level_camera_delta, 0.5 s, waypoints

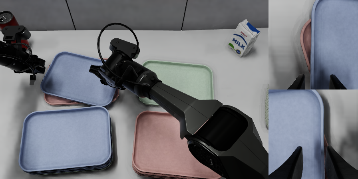R -66 656 412, -11 90 43, 94 23 -24, 23. L -302 651 447, 31 91 26, 94 -25 -23, 23. Camera 724, -1 87 50, 100 1 0

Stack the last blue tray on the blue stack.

R501536504500501501501 L502540502500502500501
